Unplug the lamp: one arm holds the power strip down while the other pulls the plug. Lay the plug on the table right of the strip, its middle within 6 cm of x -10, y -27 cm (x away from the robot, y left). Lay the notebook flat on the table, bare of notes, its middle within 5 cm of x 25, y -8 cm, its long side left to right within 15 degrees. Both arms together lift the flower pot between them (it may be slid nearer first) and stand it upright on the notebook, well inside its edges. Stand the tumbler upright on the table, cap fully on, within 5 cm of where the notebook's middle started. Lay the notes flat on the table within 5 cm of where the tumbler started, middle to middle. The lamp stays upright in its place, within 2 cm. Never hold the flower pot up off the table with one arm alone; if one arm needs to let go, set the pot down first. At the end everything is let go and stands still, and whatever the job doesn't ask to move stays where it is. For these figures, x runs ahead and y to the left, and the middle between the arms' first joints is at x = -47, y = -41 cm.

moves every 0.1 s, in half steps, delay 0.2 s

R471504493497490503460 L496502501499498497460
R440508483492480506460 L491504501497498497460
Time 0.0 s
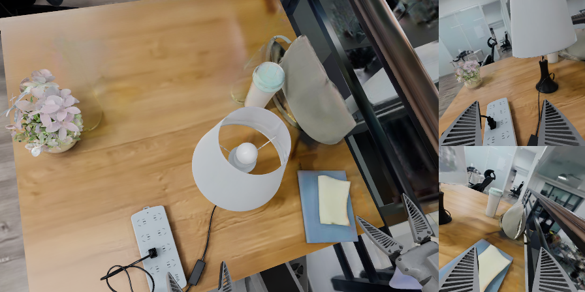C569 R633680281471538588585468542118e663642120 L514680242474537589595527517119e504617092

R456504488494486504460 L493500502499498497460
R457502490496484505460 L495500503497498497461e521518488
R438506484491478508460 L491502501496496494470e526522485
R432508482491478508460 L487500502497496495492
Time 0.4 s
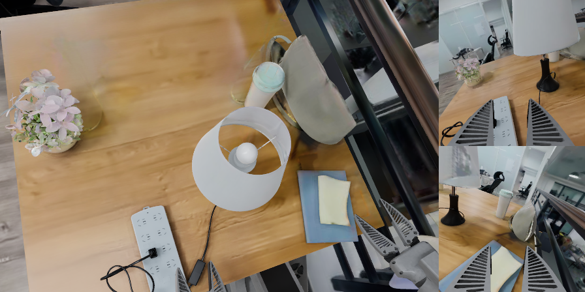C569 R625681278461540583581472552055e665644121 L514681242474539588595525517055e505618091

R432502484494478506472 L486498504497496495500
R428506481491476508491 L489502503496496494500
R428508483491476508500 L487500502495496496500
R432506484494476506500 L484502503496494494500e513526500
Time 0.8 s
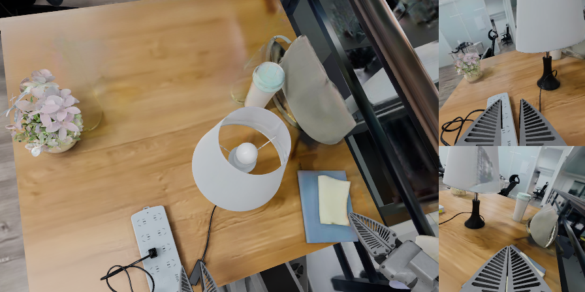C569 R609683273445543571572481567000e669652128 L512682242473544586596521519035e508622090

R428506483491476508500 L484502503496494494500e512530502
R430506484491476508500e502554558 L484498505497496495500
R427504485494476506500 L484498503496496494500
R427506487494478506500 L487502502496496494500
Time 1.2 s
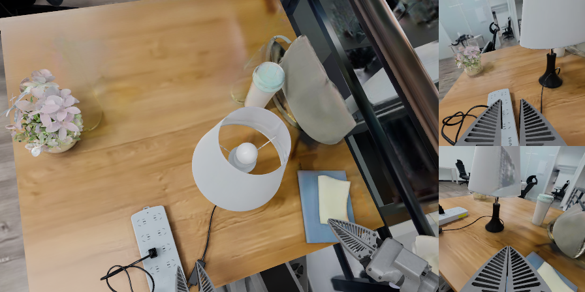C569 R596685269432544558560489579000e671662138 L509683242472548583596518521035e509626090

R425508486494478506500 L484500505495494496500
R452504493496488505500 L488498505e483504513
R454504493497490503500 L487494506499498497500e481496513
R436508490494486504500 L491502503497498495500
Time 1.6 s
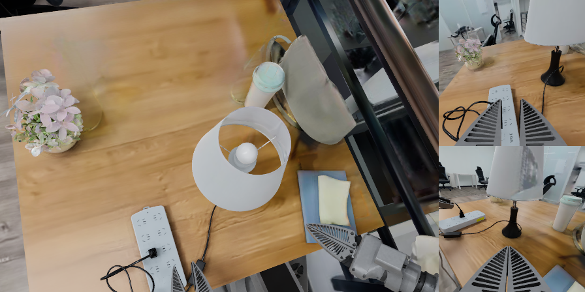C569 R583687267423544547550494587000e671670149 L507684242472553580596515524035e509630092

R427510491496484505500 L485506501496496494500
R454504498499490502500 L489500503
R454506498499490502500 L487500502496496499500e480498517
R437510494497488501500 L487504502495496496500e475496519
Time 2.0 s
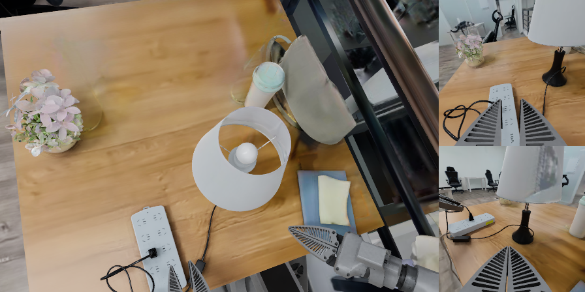C569 R572688265419543539542497591000e669675157 L505685242473556579596512525035e506630094

R428512496497488501500 L484504503495496496500
R458506505 L489502503
R459508510502498501500 L486500504497498497500
R442512504500496500500 L487504502496496494500
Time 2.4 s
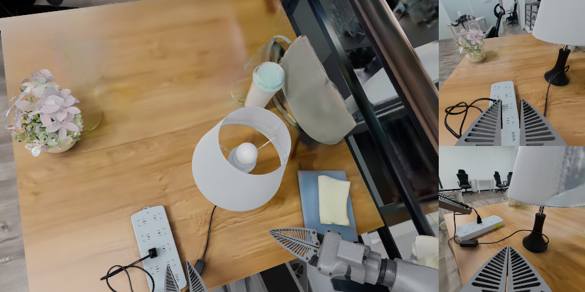C569 R561690263415542532536500593000e667678163 L504686242473559576596510527035e503630097

R429512504500494500500 L482504503495494496500
R459506510 L489502503
R457506509502496501500 L486502504496498499500
R441512506 L487506502495498496500e475482517
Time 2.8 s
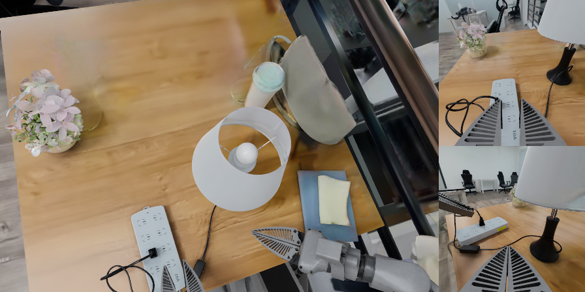C569 R549692263414542529532500595000e662680170 L502687242473562573595507529035e500630100

R428512508502494501500 L484506503495496496500e472478521
R455504509 L491504501497496497500
R456504511 L489504503497498497500
R439510508502496501500 L486506504496496494500
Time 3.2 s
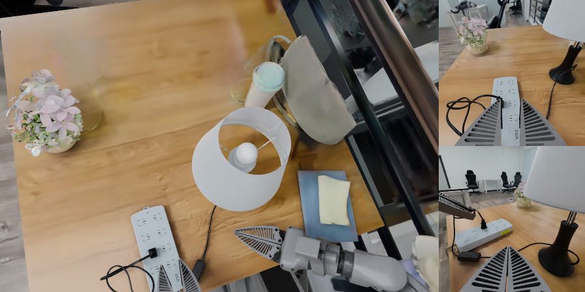C569 R538695263413542526528500596000e656682175 L500689242473566570595506531035e496628103

R426512508 L484510503494496494500
R455504511 L488502505e478472516
R455504509502498501500 L488504505496498499500e478466516
R441510508502496501500 L494516498493498496500
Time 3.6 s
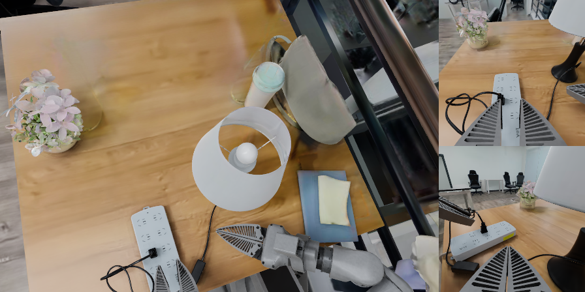C569 R526697263412542524526500596000e650682179 L498690243474569568594503533035e493626106

R426512508502494501500 L489516501493496496500
R453504508 L491506503
R455504511 L492508504497498497500e482468517
R438510509502498501500 L493516502495498496500e479460520
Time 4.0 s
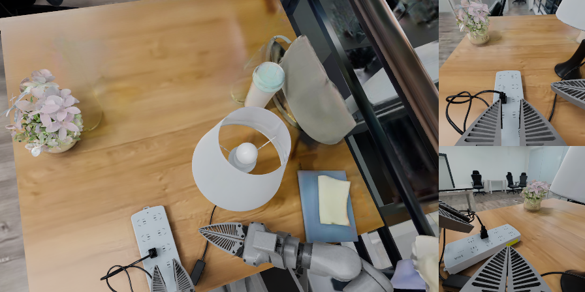C569 R515700264411541521523500597000e643682183 L497693243475572564594502534035e489621110

R425512510 L494524498491498495500
R453504510 L498514499495498496500
R453504508500496500500 L493508502496498499500
R445510507 L495510503e488474517
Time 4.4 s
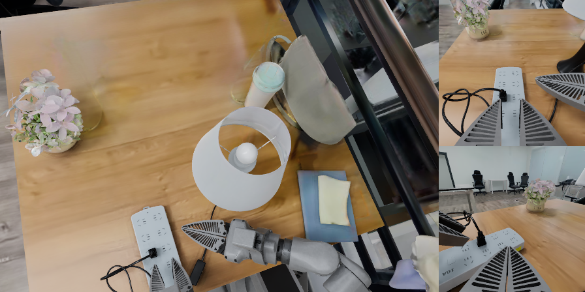C569 R504702265411541520522500598000e636680187 L496696243477576561594501535035e486616113

R441506506 L495512503496500499500e488470517
R451502503502498501500 L499514497
R468500502 L500508500
R474500502 L500506500499498497500
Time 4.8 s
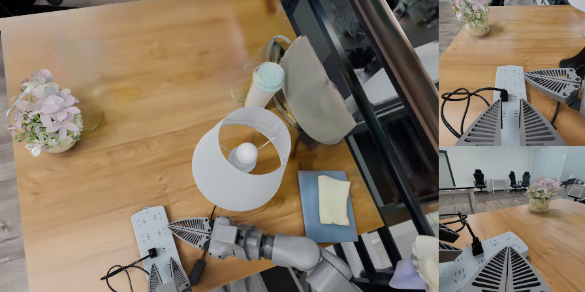C569 R495705266411542519520500598000e630679190 L495698243477577559594501535035e485613116

R474500502499498502500 L500508500e494480511
R475500500 L498506499e492478512
R481498500e498498520 L501508498
R483498501e501500521 L498506499498500499500
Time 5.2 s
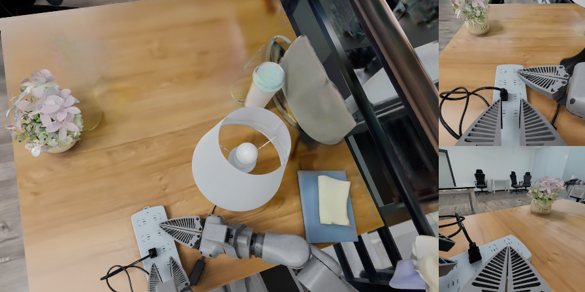C569 R490706267411542518519500598000e627678193 L496699243478578559593500536035e484611117

R489502503 L497502501
R489504503
R487500500 L500502500
R486498498500498500500 L498502499
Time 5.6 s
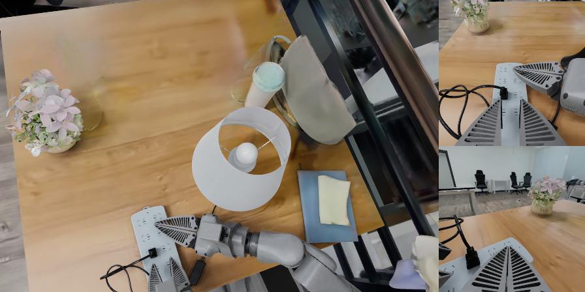C569 R488706268411542518520500598000e627677195 L495700243478578558593500536035e484609118

R489496496 L497502501e495488509
R492496498 Le495488509
R495498496e505502510
R497498497e506502508
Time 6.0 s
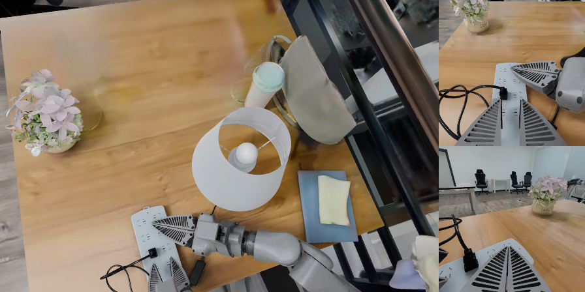C569 R487706268411542518519499598000e626677196 L496701243478578558594500535035e483609118

L497498501
hold
hold
hold
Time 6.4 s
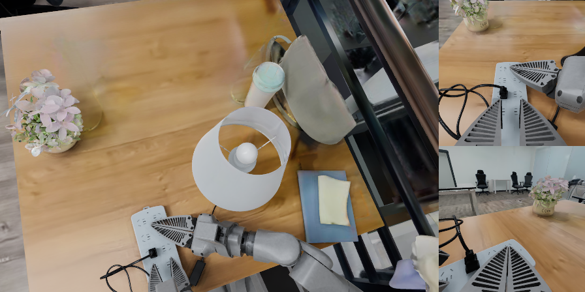C569 R486706267411541517519500598000e626677197 L496701243478578558593500536035e483608119

R500510500 L486512506498500499500
R501518498 L474526510
R501518498 L471530512
R501516496 L477526512
R501510498 L484516512
R501508498 L489510513
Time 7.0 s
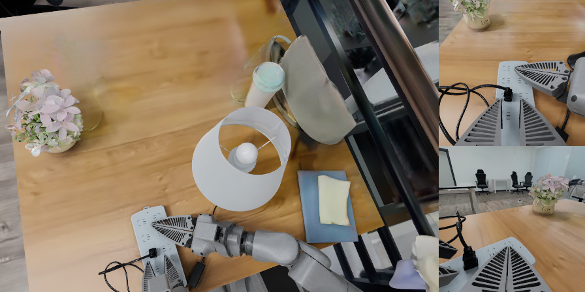C569 R486709267411541517519499598000e627677197 L491706245478579557593500535035e482608121

R501506498e510504509 L491510514
R501508498e511504510 L493508515
R500506500 L494504511
R501508498 L497504510e499514504
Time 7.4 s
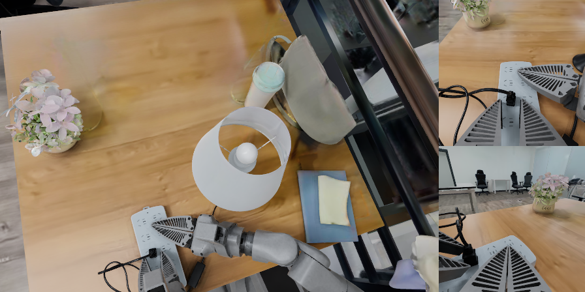C569 R486710267410541517519500598000e628677197 L489708247478579557593500536035e481608123

R501508498 L498506508e499516504
R501510498 L491496514
R501510498 L494502511
R501512498 L497506510
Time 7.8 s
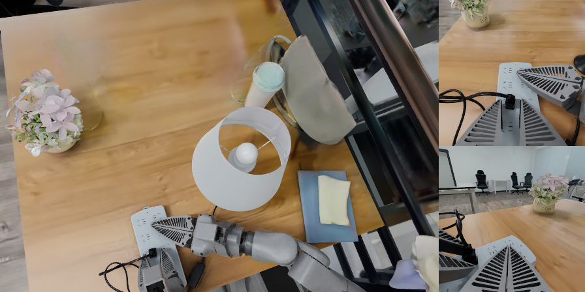C569 R486710267410541517519499598000e628678198 L488708249478579558593500536035e481609125

R503512497 L498502506
R503512497
R503510497
R503510497
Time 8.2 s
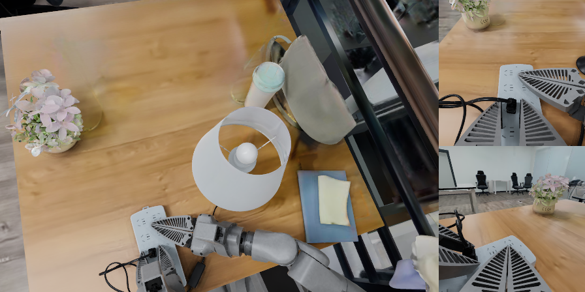C569 R486710267410540517519499598000e628678198 L487709250478579558593500536035e480609126

R503510499
R503510497
R503510497
R503510497
R503510497
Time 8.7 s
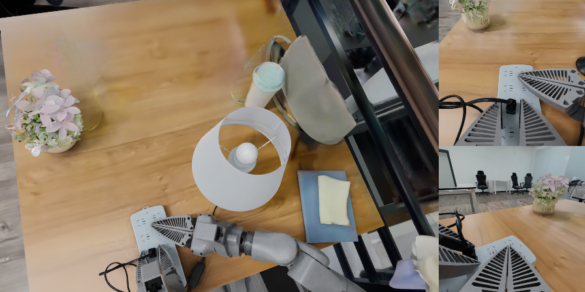C569 R486710267410540517519499598000e628678198 L487709250478579558593500536035e480609127

R503510497
R503510499
R503510499
R503510497
R503510497 L500502500499500502465
R503510499 L500502500499500502465
R503510499 L501498503502502501483
R503510497 L501498503502500501483
R503510497 L499498502500500500483
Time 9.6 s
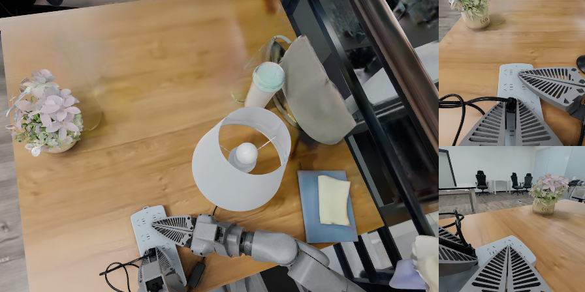C569 R486710268410540518519499598000e628678198 L487709250478579557594501535018e480609127

R501510496
R501510496
R503510497 L500488500
R503510497 L500478500
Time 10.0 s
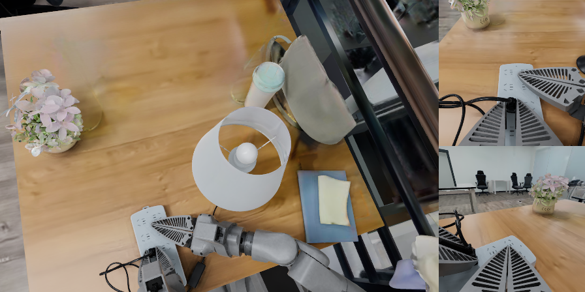C569 R486710268410540518519499598000e628678198 L487709250478579557594501535018e480609127

R503510497 L499470502
R504512501 L498464506
R506514502 L498452508
R504512501 L498446506
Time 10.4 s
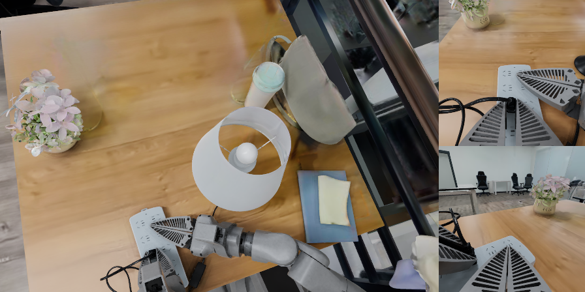C569 R486709267410540517518500598000e628678198 L488705249478580556594500535017e481608126

R504510501 L499468502e504506489
R504510501 L499490502
R504510501 L499494502
R504510501
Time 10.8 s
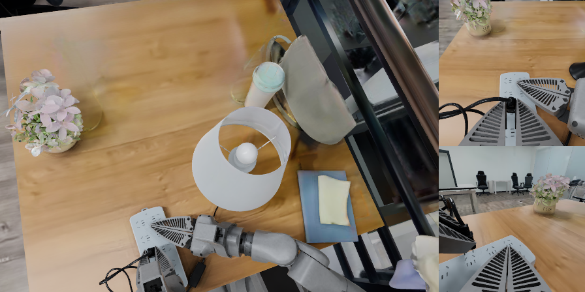C569 R486710267410540517518500598000e628678198 L488699250478579557594501535017e481608124

R504510501
R504510501
R504510501
R504510501
R504510501
R504510501
R504510501
R504510501
R504510501
R515484500
R523458499
R545454496
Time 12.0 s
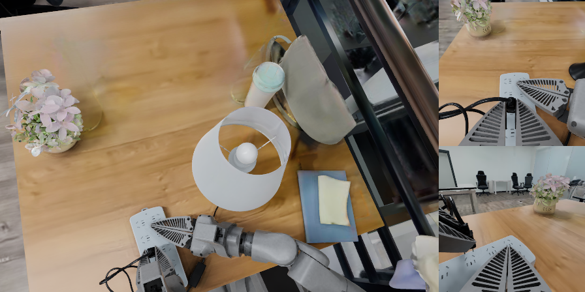C569 R487709267411541517519500598000e629678198 L488699250478579557594501535017e481609124

R564470497502504501500
R574486499
R576490493500504500500
R577492495
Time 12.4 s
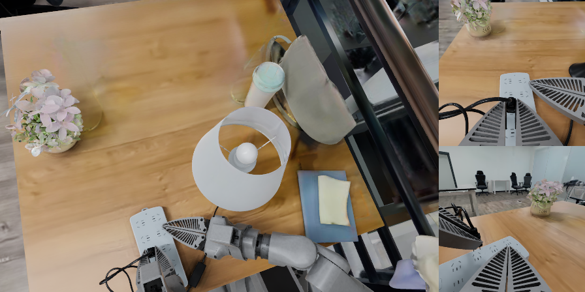C569 R497702265411541518520500598000e636680195 L488699250478579557594501535017e481609124

R576492493500504500500
R550496495
R551496493500504500500
R564490497
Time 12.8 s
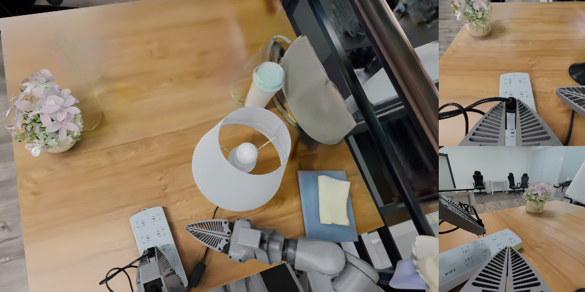C569 R510700264411541521522500597000e646683190 L488699250478579557594501535017e481609124

R575490495500504500500
R549496493
R547496492498504499500
R561492499498508499500
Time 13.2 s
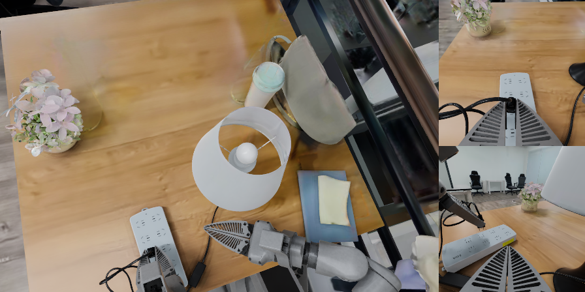C569 R522698264412541523525499597000e653683185 L488699250478579557594501535017e481609124

R574492499498508499500
R548498494
R547498498500506500500
R562494503499508502500
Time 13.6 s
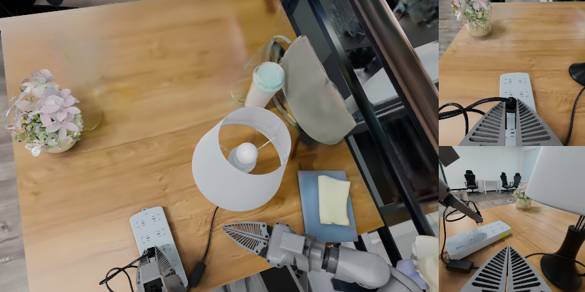C569 R534697265413542527530499595000e660682179 L488699250478579557594501535017e481609124

R572492504499510502500
R545496498
R543496497500506500500
R561492505500510500500
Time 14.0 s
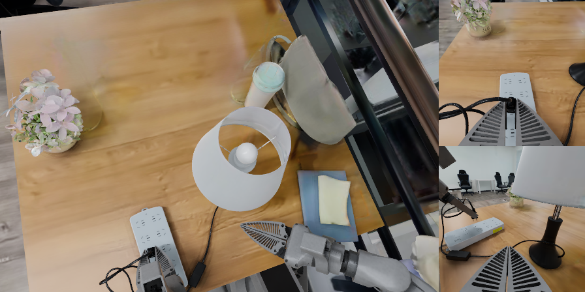C569 R545696266415542533536499593000e666681173 L488699250478579557594501535017e481609124

R572494506499512502500
R544496500499506502500
R544500500500508500500 L518500504502500492490
R560498509500512500500 L538500506504500487490
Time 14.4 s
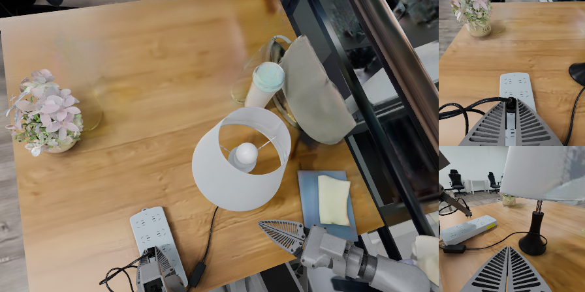C569 R557695268417542538542499591000e670678165 L488699250478579557594501535017e481609124

R572500511499516502500 L548500509506500483490
R545498504499510502500e500480454 L534502507504500489490
R545502504499514502500 L537502508505500485490
R562502518502520501500 L556504510505502478490
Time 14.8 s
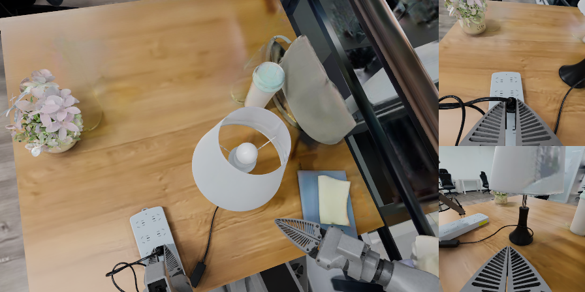C569 R568695270421541545549500587000e673674157 L494698251484579560593492535017e482610123

R575508520500524500500 L564506510506502475490
R549506512500516500500 L542504507505500485490
R547508511500516500500 L542506507504500482490
R563510520502524501500 L556510510505500477490
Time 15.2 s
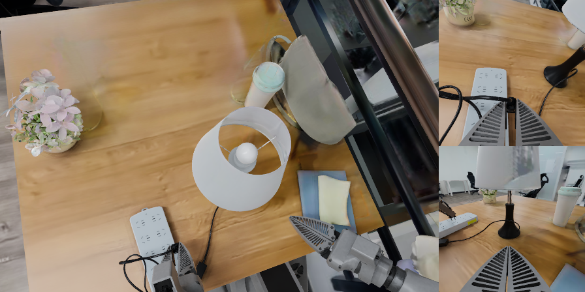C569 R579696272427541554560500580000e671669146 L504699253496578563592479533017e482612122

R570512523502528501500 L557512512506500475490
R572518523502530501500 L559516513507500473490
R576522526501532498500 L563522514507500471490
R563520520501526498500 L549518512507498477490
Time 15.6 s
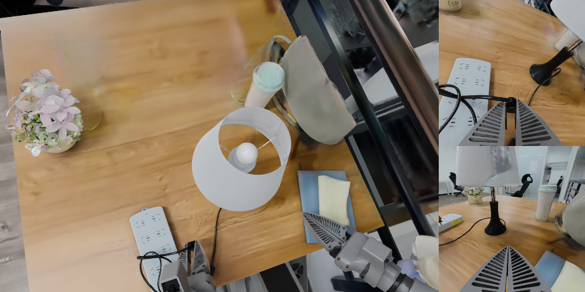C569 R591698277437539567573500569000e668663138 L517701255510575565587462531017e482614121

R557518518502526501500 L546518513507498477490
R563520520502530501500 L556522514509500473490
R555518518500526500500 L544520512507500479490e504534501
R549514516500522500500 L532518512506500483490e506534502
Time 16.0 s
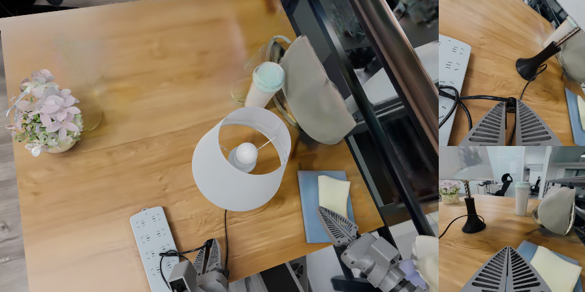C569 R604702282452539579585499552000e663658132 L530706257524569569578444528017e483618122

R547512517502522501500 L525514514507500485490
R544512514502520501500 L520516511504498487490
R536510512500516500500 L517514507503498490490
R523506507500510500500 L508508507502498494490
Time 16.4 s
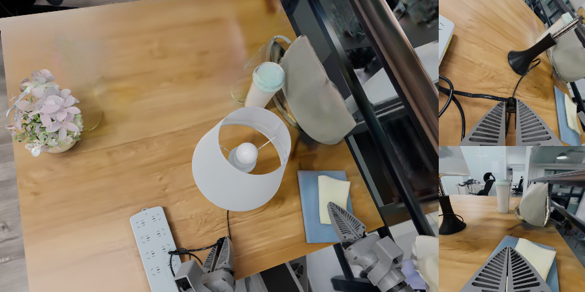C569 R613704285463539584591499540000e658655129 L536709258531564570572436527017e483622123

R517504506500508500500 L503508505501500496490
R517504507502508501500e508502501 L503510503501500496490e505516497
R517502507502508501500e514502502 L504512501e506518496
R510502503500506500500 L501510503501500496490
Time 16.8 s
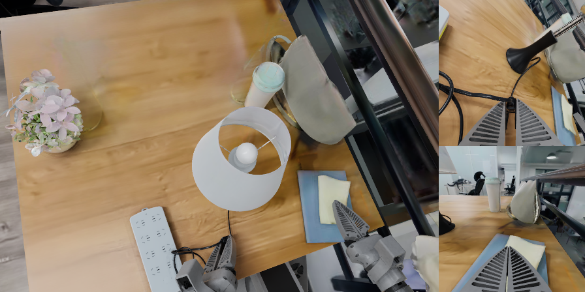C569 R618706287470539587595499532000e656654128 L538711259534562571569432526017e483624124

R507500504 L499508502
R509500505502504501500 L500510500
R513500506502506501500 L503510499501500498490
R513500506502506501500 L502510501
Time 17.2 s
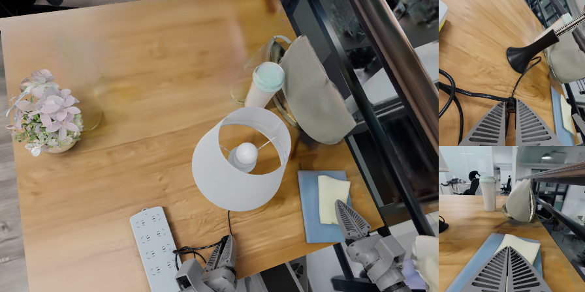C569 R620707287473539588596499530000e657655128 L539713259535561571567431526017e484626123

R507498504e511504504 L500508500
R503498503e516504503 L497504501
R497496501
R497496501
